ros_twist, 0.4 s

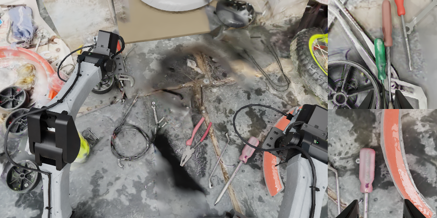R 233 -386 172, 28 -18 -94, -54 -84 -1, 42. L 568 148 97, 54 9 -84, 18 -98 1, 19. Camera 51 -50 859, 40 0 -91, -1 -100 0

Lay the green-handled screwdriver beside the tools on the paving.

right_twist: {linear: {x: 0.000, y: 0.000, z: 0.000}, angular: {x: 0.00, y: 0.00, z: 0.00}}
right_gripper: {position: 0.043}
left_twist: {linear: {x: -0.008, y: 0.028, z: -0.012}, angular: {x: 0.00, y: 0.07, z: 0.09}}
left_gripper: {position: 0.020}
